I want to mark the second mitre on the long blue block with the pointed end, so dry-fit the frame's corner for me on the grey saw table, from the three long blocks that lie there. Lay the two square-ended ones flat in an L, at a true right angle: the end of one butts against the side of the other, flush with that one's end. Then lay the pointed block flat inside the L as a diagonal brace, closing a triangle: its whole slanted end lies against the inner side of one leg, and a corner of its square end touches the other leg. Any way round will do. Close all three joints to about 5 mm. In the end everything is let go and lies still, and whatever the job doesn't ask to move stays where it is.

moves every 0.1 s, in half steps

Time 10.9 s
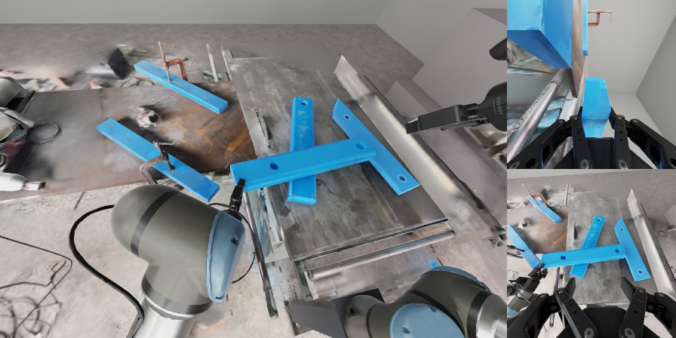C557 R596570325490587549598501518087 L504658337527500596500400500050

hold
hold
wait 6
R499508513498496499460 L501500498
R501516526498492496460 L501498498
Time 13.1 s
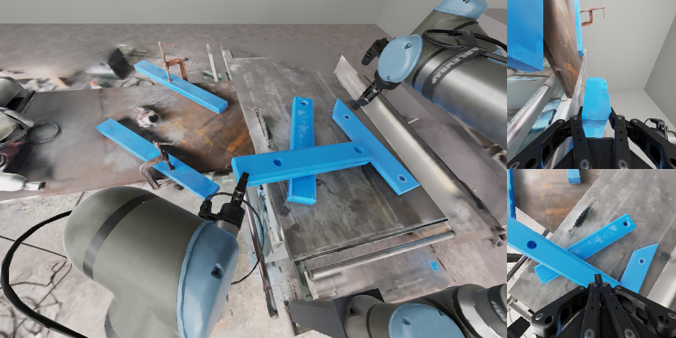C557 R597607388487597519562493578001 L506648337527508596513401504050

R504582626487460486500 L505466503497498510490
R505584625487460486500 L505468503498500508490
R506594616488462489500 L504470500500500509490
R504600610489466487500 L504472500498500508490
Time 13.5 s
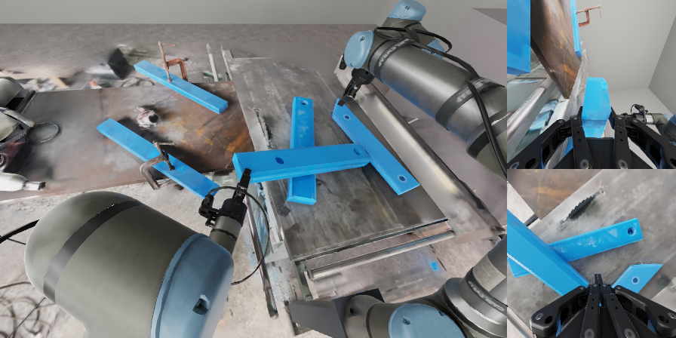C557 R598621408492599510543494590001 L507643338527511596518402506050

R504612594490470490500 L505470503498498508490
R502614586492472491500 L505466503
R502614570491476492500 L505466503502500504490
R502612561493480492500 L506468501502500504490
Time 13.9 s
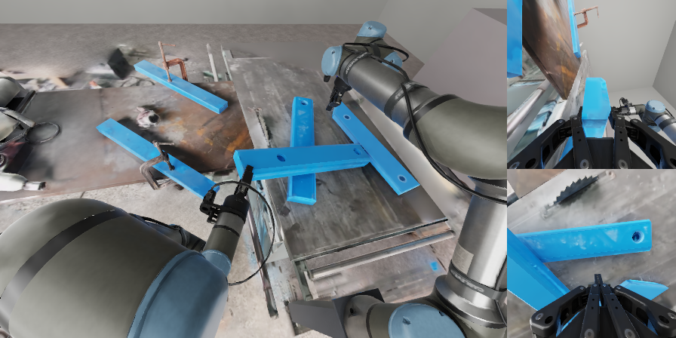C557 R598643425497600502525498597001 L508639338525514596522403508050

R502594545494486494500 L504476500
R500580537496488495500 L504482500
R500554525497492498500 L502488501
R502540517499494497500 L502488501
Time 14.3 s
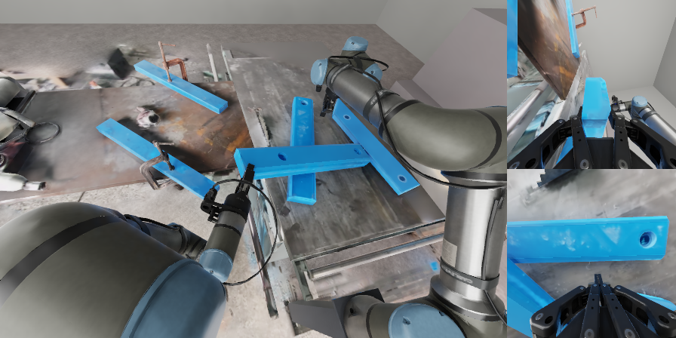C557 R598656431500600500518500598001 L508637338525514596523403508050

R500520509 L500490500
R502510505 L500490500
R500504500 L500490500
L500490500
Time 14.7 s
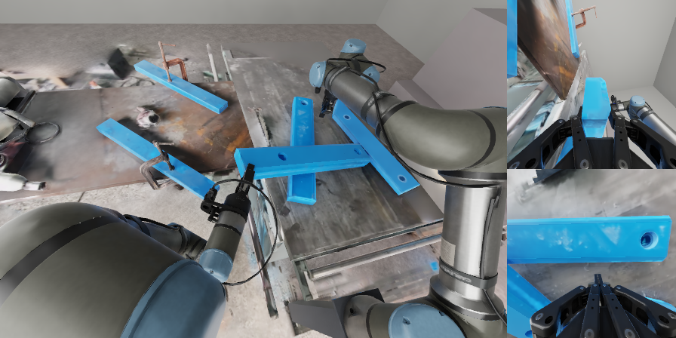C557 R599658432500600500517500599001 L508637338525514596523403508050

L500492500
L499494502
L499496502
hold
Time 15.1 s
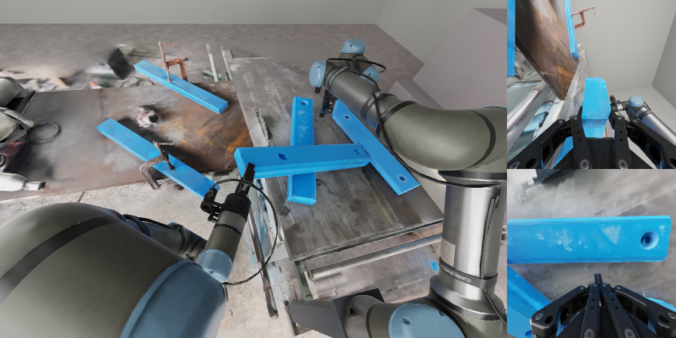C557 R599658432500600500517500599001 L508636338525513596523403507050

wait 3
R502514501
R502526504
R503550502
R503564502
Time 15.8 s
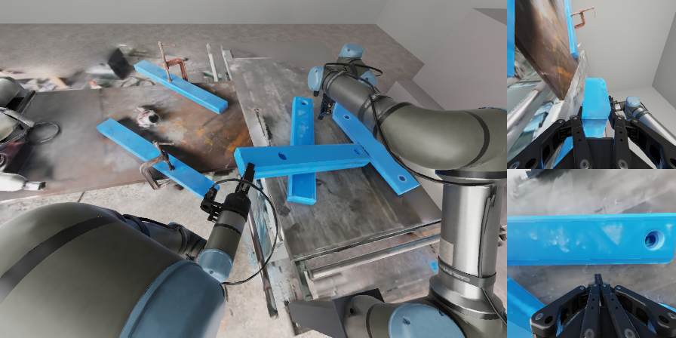C557 R599664432500600500517500599001 L508636338525513596523403507050

R500566500
R496556500
R486534501
R477520503
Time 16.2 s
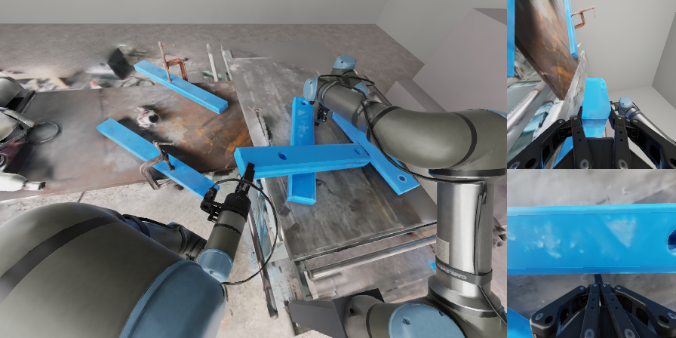C557 R597673432500600500517500599001 L508636338525513596523403507050

R471506507
R469502510500496500500
R464500512500494500500
R460498514499490502500
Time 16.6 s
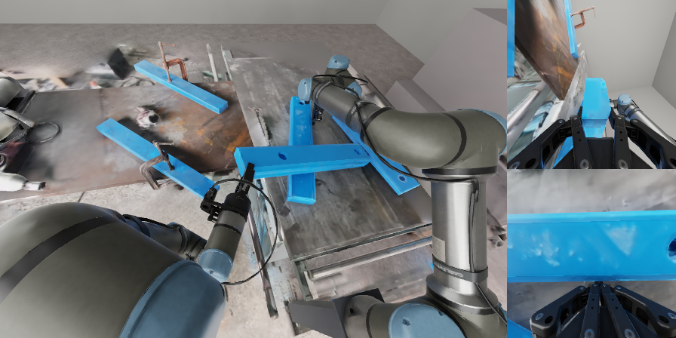C557 R592674434500600500515500599001 L508636338525513596523403507050

R458498513499490502500
R460498514500490500500
R459500511500490500500
R459500511500490500500
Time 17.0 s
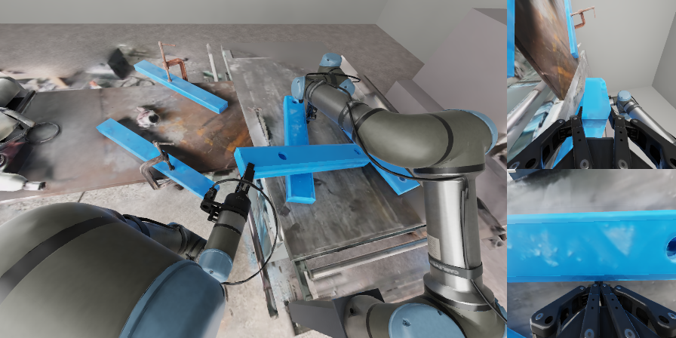C557 R585674436500600500508500600001 L508636338525513596523403507050

R459498511500490500500
R457498510500490500500
R463498509500490500500
R468500507499492502500
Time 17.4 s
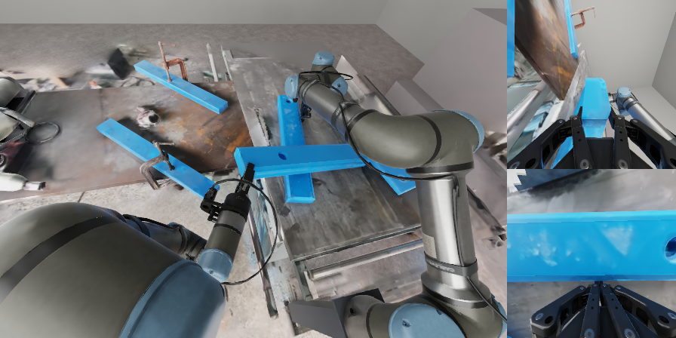C557 R579674438500600500502500600001 L508636338525513596523403507050

R481500505
R490500501
hold
hold
R497496501
R497496501
R497496501
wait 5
R512490500
R523482499
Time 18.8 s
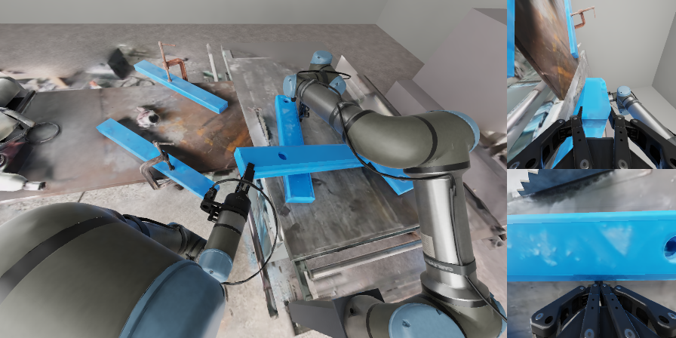C557 R577673439500600499501501600001 L508636338525513596523403507050

R545474489501510498500
R558472478501522498500
R562480455501544498500
R560488442500558500500
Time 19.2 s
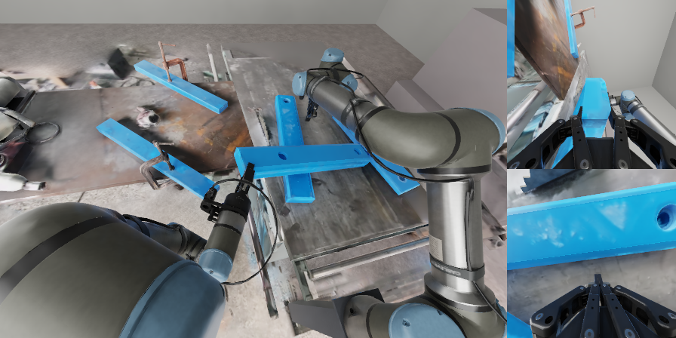C557 R586669433500600500518500598001 L508636338525513596523403507050

R560496426500572500500
R563494425500578500500
R563494421500582500500
R562492423500582500500
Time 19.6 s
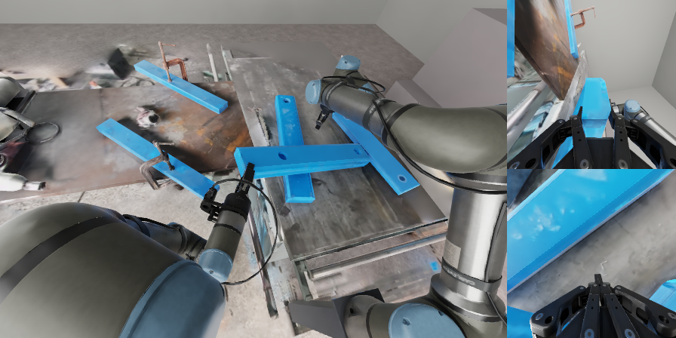C557 R597668420500600500562500578001 L508636338525513596523403507050

R562492423500578500500
R561494424500576500500
R554496432500564500500
R549498438500556500500
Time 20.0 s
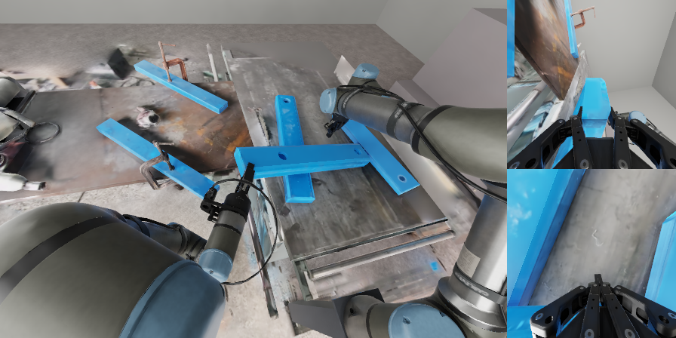C557 R606667407499600500590501544001 L508636338525513596523403507050

R536498449500536500500
R529502457500524500500
R518504464500510500500
R518506464501508498500
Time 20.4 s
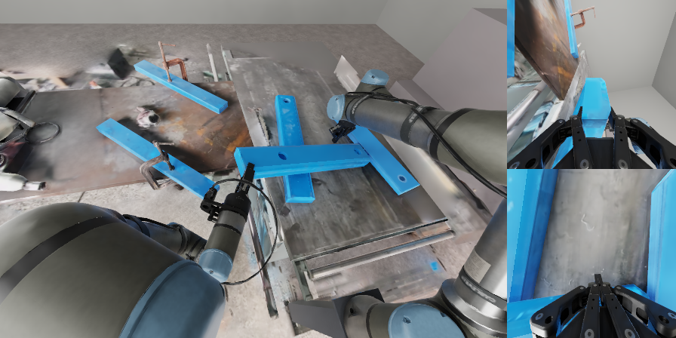C557 R611667399499600500595501530001 L508636338525513596523403507050

R514504467
R514504471
R511502481 L501500498
R510502487 L502500497499502502490
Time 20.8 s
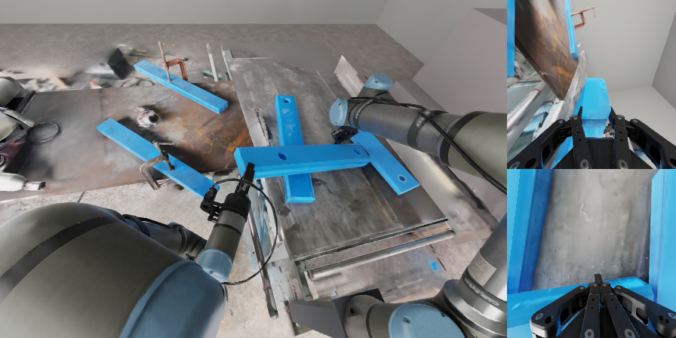C557 R612667395500600500596500529001 L508636338525513596523403507050

R511502485498502499500 L502500492
R512502479 L504502489500504500490
R515502469500504500500 L504502484
R518502464500504500500 L505502480500504500490
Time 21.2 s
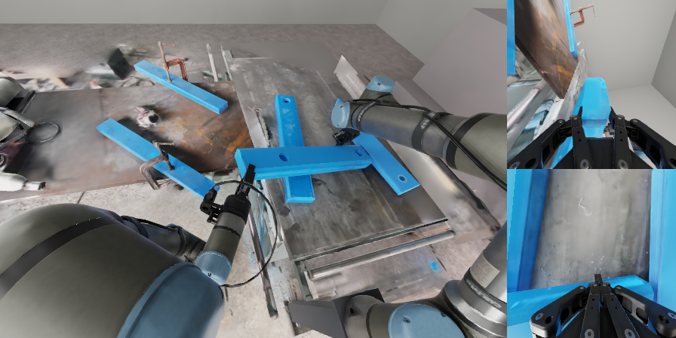C557 R613667391500600500596500528001 L509636336527513595523403507050

R522502457500506500500 L506506473498506499490
R522502453498506499500 L507506472500506500490
R525502443498508499500 L509506468501506498490
R525502440500508500500 L510506466501506498490
